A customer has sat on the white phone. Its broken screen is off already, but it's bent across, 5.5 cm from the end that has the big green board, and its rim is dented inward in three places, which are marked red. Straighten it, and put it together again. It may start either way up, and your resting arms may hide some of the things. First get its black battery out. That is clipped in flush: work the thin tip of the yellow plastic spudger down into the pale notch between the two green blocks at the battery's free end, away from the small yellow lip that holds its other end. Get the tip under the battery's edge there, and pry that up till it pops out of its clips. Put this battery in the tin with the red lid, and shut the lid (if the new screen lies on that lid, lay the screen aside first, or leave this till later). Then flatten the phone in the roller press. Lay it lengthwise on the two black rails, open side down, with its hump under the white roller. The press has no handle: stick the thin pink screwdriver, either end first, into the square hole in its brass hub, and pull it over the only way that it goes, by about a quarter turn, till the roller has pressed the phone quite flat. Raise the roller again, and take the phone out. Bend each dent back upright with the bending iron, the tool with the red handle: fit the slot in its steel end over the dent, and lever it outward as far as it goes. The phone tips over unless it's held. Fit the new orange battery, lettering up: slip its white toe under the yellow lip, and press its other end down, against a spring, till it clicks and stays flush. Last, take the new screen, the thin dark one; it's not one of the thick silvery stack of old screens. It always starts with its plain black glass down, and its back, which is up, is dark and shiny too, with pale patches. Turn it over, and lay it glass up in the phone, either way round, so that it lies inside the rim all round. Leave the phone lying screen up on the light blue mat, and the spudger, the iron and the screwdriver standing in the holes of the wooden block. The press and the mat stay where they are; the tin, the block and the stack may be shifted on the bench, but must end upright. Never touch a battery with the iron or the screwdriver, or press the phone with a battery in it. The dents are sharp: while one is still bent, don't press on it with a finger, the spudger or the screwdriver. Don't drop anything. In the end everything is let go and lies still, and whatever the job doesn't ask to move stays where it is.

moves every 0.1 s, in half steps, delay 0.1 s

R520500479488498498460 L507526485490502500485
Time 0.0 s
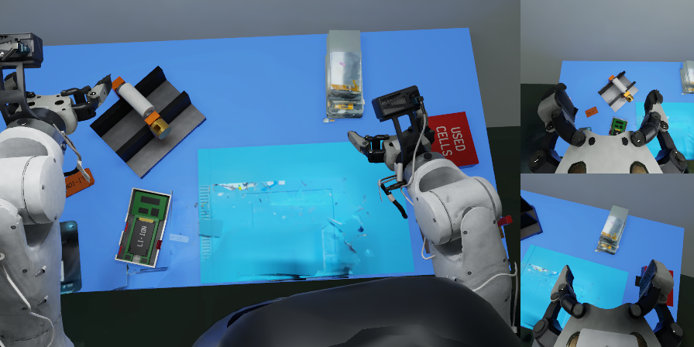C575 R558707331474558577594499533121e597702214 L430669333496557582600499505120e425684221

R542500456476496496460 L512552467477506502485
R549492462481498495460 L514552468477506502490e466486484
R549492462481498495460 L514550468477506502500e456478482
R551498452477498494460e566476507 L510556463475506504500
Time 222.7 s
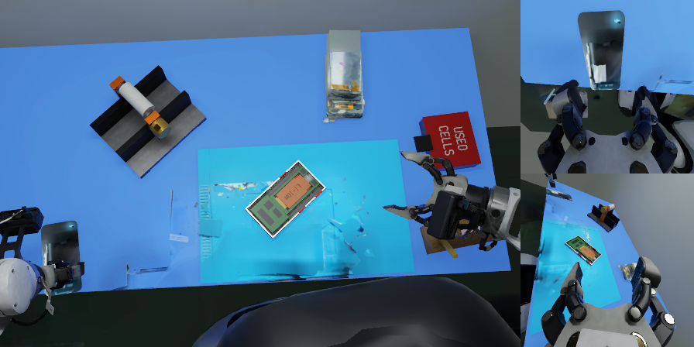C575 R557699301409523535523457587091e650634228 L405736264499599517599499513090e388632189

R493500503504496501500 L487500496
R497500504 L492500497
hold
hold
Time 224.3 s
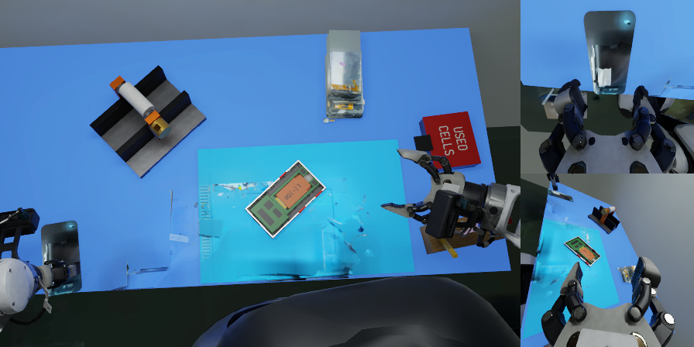C575 R556699301408522534521455587091e650635229 L403740264499599517599499515085e388633190

L502514502
L502514502
L502516502
L502514502
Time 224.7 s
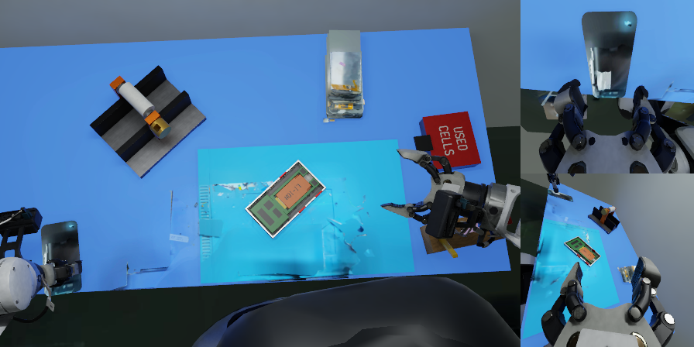C575 R556699301408522534521455587091e650635229 L403742265499599517599499515085e388634192

L502514502
L501514504
L502514502502500500500
L500512500
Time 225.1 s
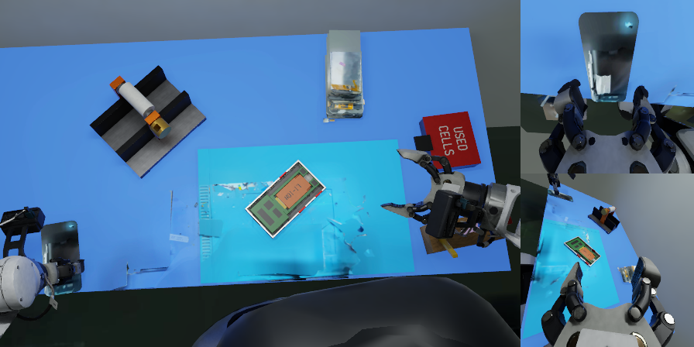C575 R556699301408522534521455587091e650635229 L403745266499598517599499515085e388636193

L501510496
L502510498
L502510500
L502508498
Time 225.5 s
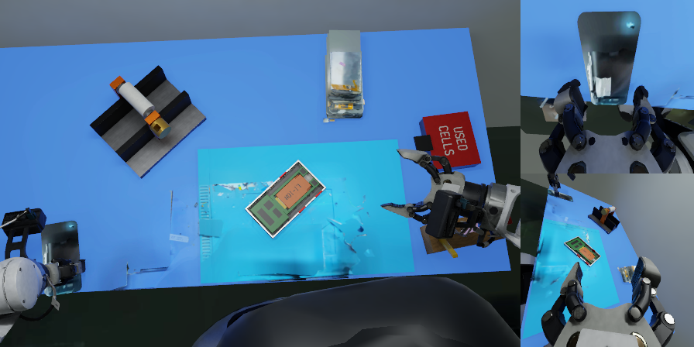C575 R556699301408522534521455587091e650635229 L403747266499598518599499516085e388637193

L500508498
L502510500
L502510500
L502508498
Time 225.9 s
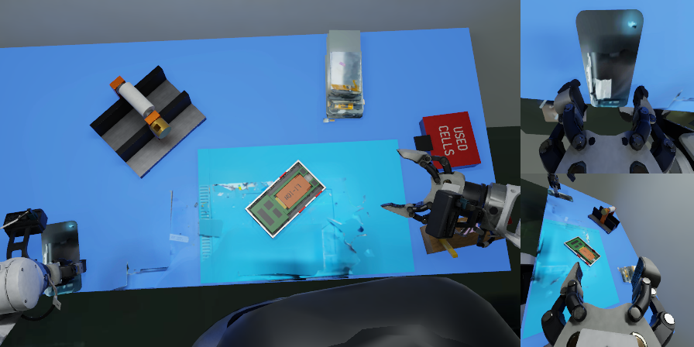C575 R556699301408522534521455587091e650635229 L403748266499598518599499516085e388637194

L500508498
L502506498
L500500500
hold
L500498500
L500496498
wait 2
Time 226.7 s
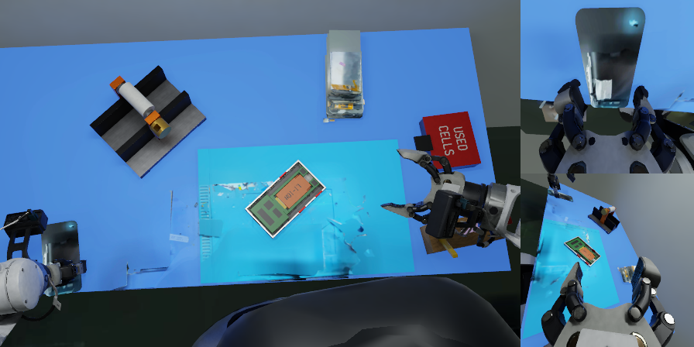C575 R556699301408522534521455587091e650635229 L403749265499598518599499516085e388637194

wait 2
L504498503
L504498503
L502500502500500500460
L502500500500500500460
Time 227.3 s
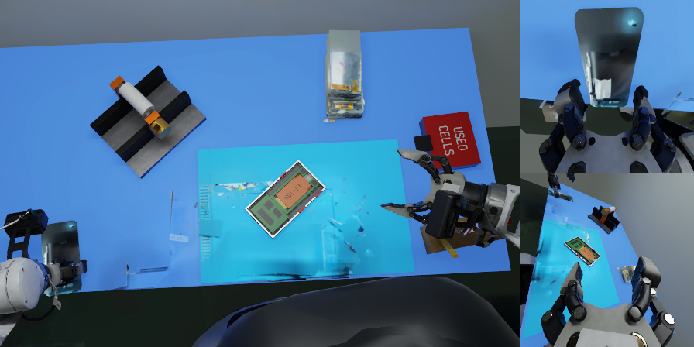C575 R556699301408522534521455587091e650635229 L403748265499598518599499515079e388637194

L502500500500500500460
L502500500500500500460
L502500500500500500460
L500500500500500500460
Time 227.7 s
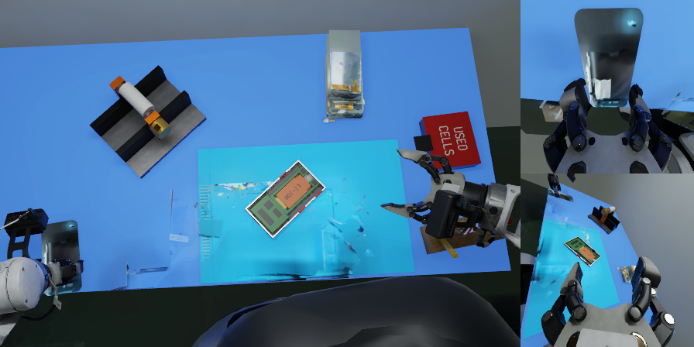C575 R556699301408522534521455587091e650635229 L403748266499598518599499515070e388637194

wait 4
R479500505508490503500 L500492500
R464502508515482507500 L500486500
R461502512515484507500 L500484502
R470502511513488504500 L499484504
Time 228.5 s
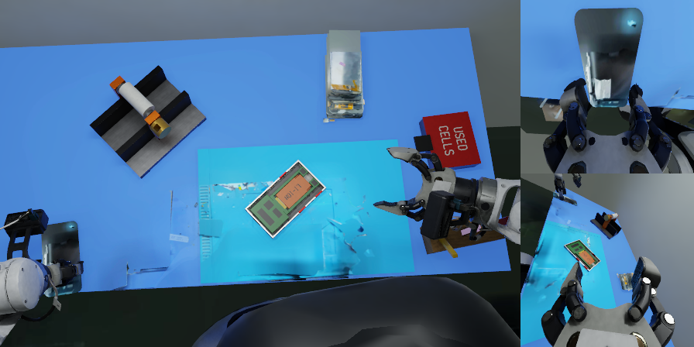C575 R552699302405518527515450585091e649639233 L404747265499599517599498515070e388637194

R474500508511490504500 L500488502
R481502507508492501500 L498490502
R485502506506494501500 L498492502
R485500506506494503500 L497490504
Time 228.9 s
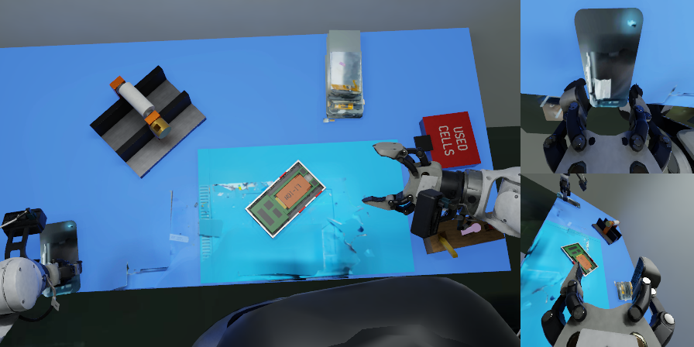C575 R547699303403514522510444582091e647643238 L404745265499598517599498515069e388636193

R485500504508494503500 L499492504
R485500504508496501500 L499492504
R487502504506496501500 L500492502
R493500503 L498494502
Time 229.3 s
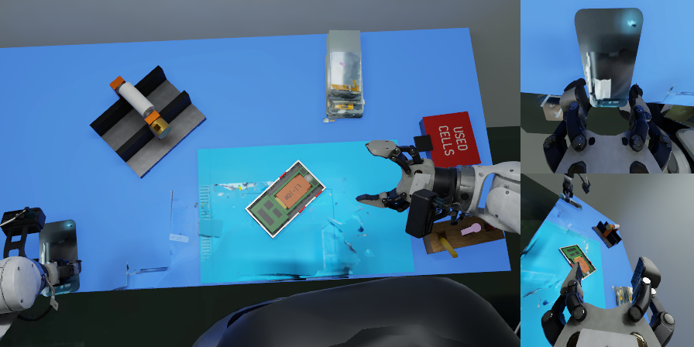C575 R544699304402512518508441580091e645645240 L404744265499598517599498515069e388635193

hold
hold
hold
R479504505510492502500 L527486509498498487490
R456508509519484505500 L554474515494496475490
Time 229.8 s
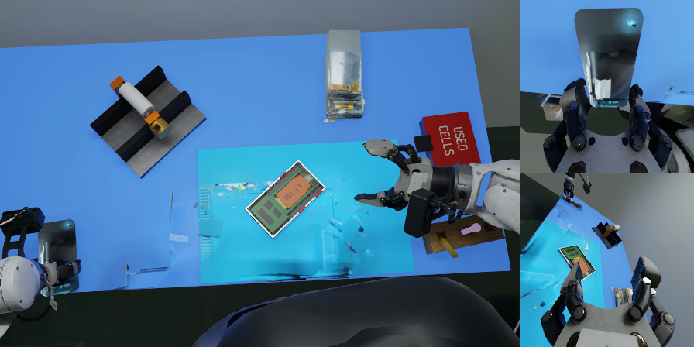C575 R543700304402511517507439579091e644647242 L405743265501599517599497516069e388635192

R456506509517486505500 L548476518498498477490
R456508511517488505500 L548476518498498477490
R450510510523486506500 L558474516495496473490
R454510506519486505500 L550476519497498479490
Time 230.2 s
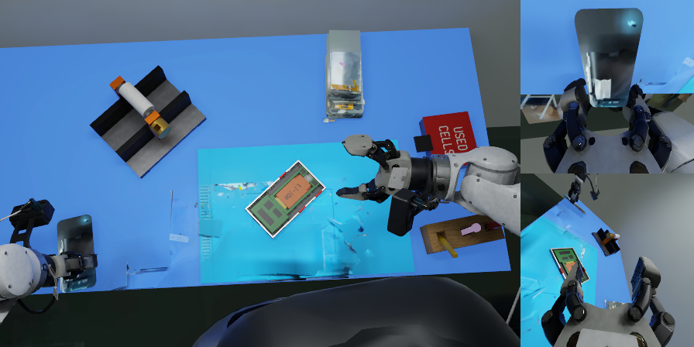C575 R534701305400506508501428570091e639653249 L416738268518597513596479519069e388635194

R454512508517486505500 L548476518497498479490
R448514509523486506500 L560472516496498473490
R452510506519488505500 L548476516498498477490
R454512506518488503500 L548478516498498477490
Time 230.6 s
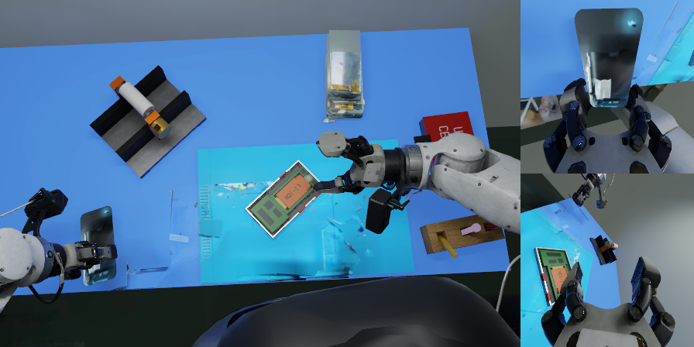C575 R524703307400501498498418558091e631660257 L427733271535593511591464521069e388637196

R448516509524486504500 L558474518496496473490
R452514506519488505500 L548476514496498477490
R477508502508494501500e476520510 L548478514496498477490
R496504499 L558474518496496473490
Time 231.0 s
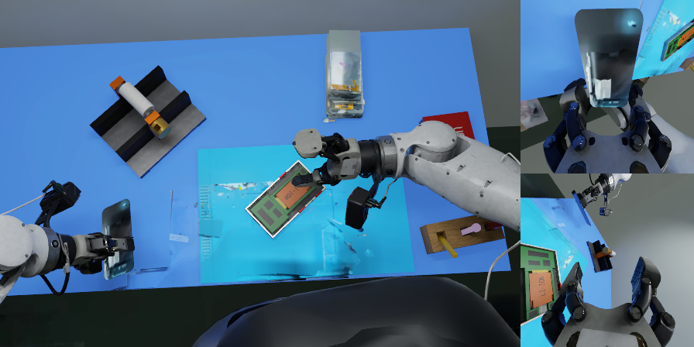C575 R516706308401499490496411546091e623665263 L438728273550586509582449525069e389638199

L550478515497498479490
L549478512495498479490
L558474514495498473490
L550480515496498477490
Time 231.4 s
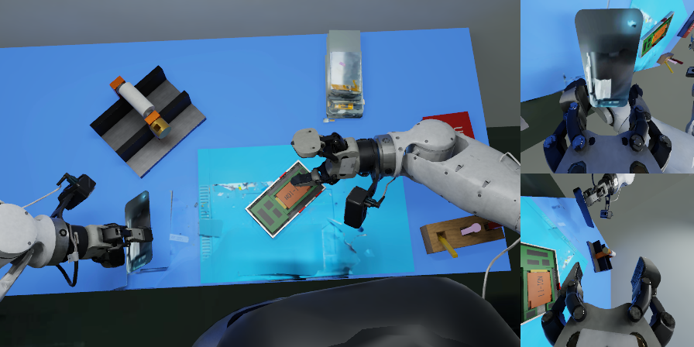C575 R515706308401499490496411545091e623666262 L450723276565576508571436528069e390641202

L551480513496498477490e508528512
L558474514495496473490e510532512
L551478513496496477490
L549480512496498477490
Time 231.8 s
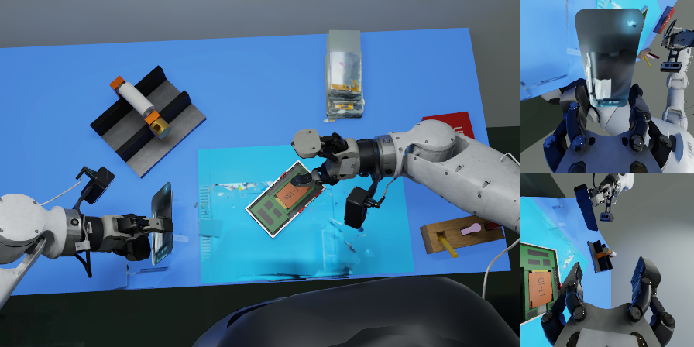C575 R516706308401500490496411546091e623666262 L461718279577563507558425532069e391646206

L558474514495498471490
L551478513496498477490
L551480513496496477490
L558474516496496473490
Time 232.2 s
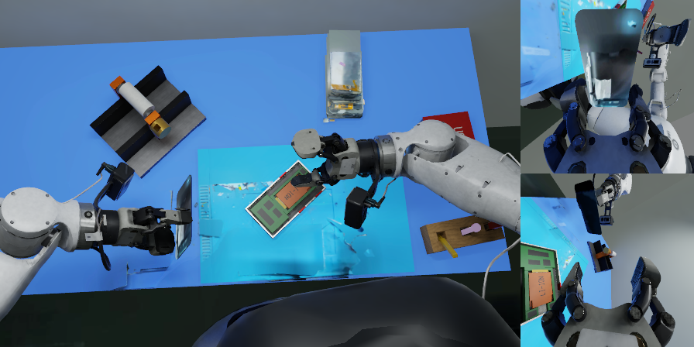C575 R516706308401500490496411546091e623666262 L472713282587549507544417536069e393650209

L551480511496498477490
L551478513496498477490
L558474516495496473490
L553478513496496477490
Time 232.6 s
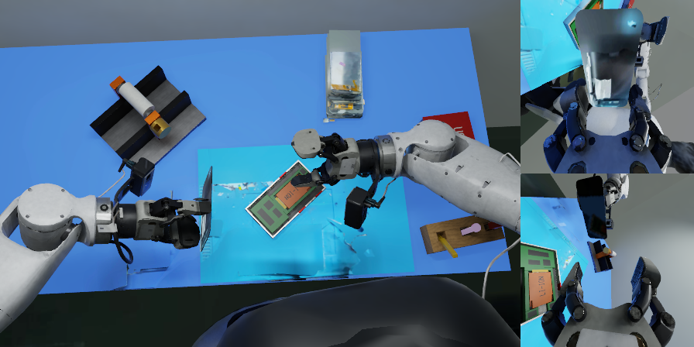C575 R516706308401500490496411546091e623666262 L483707284594533508527412539069e396655212

L551480513496496477490
L550478515496496475490
L549480512496498477490
L527490507498498487490e518528503
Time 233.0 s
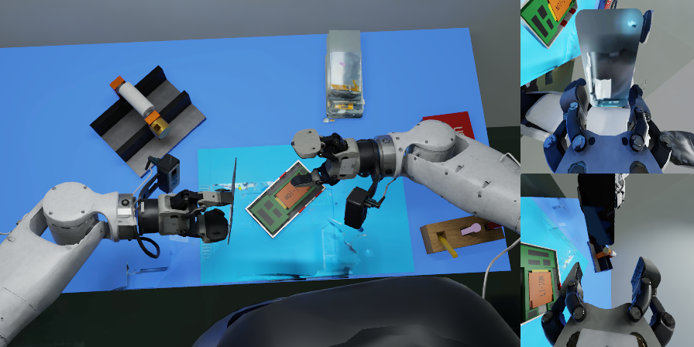C575 R516706308401500490496411546091e623666262 L493702287598516509511410542069e400661215

L523492506500498490490e516524501
L523488506498498487490
L525488506498500487490
L519492505497500491490
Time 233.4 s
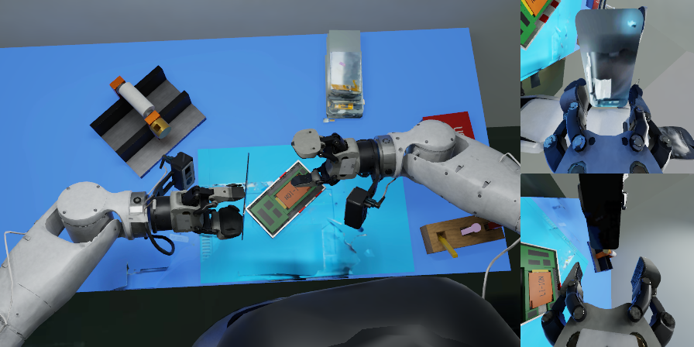C575 R516706308401500490496411546091e623666262 L499700288599508510503410544069e403665216

L517494505497498493490
L513494504499498494490
L514494502499498494490
L513494504499500494490
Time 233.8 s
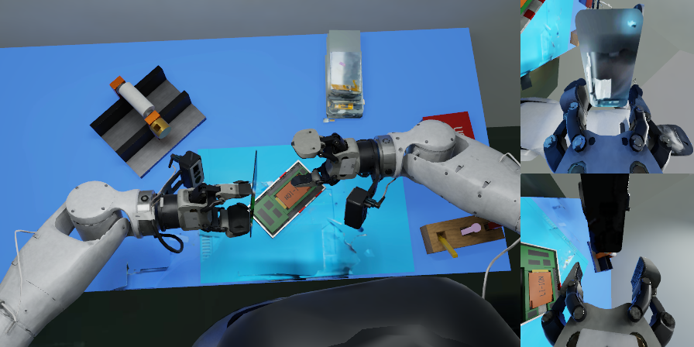C575 R516706308401500490496411546091e623666262 L502699289599503510498411545069e405667217

L513494504499500494490
L508496503
hold
hold
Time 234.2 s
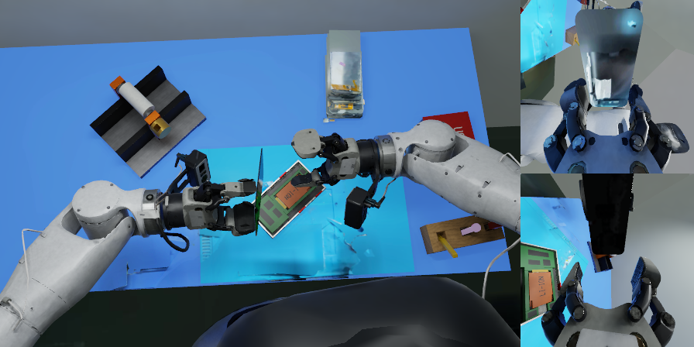C575 R516706308401500490496411546091e623666262 L504698290599500510495411545069e406668218

hold
R478500496
R460500495
R461498491
R470498495500500502500
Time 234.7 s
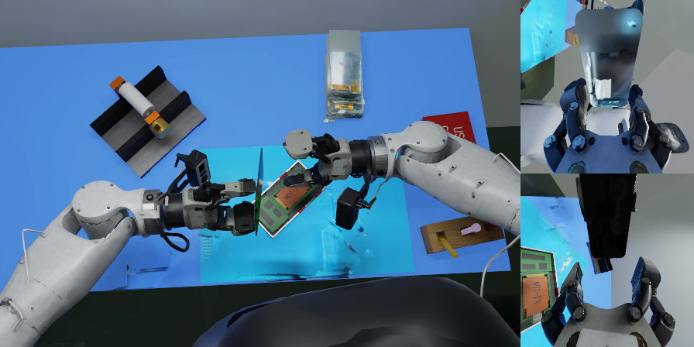C575 R511706308401500490496411546091e621666263 L504698290599500511495411545069e406669218

R474500496
R474500496
R480500497
R484500497
